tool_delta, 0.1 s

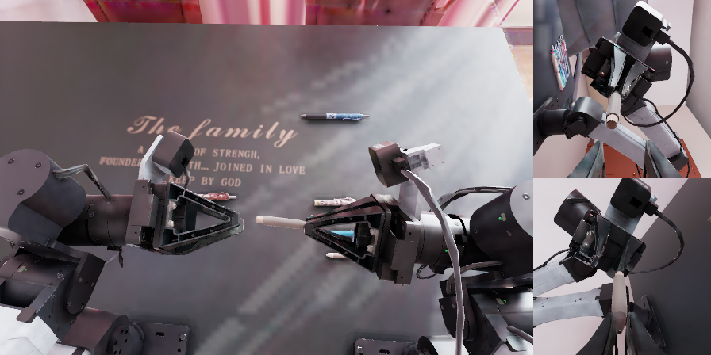R 46 332 91, -99 0 12, 8 79 60, 9. L -53 324 96, 100 1 -2, 1 -100 -8, 26. Camera 557, -3 91 42, 100 3 0

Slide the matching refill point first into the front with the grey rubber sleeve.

R523525486493510493491 L510486497508507508501
